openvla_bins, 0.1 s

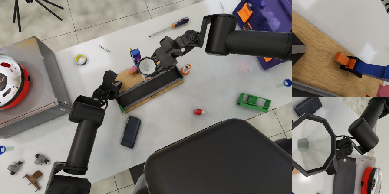R 4 -105 677, -76 48 43, -48 -87 12, 29. L -145 -69 894, 34 -41 85, 85 51 -10, 0. Camera 893, 0 -19 -98

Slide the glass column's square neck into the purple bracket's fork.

128 127 128 128 128 128 0 128 128 128 128 128 128 0
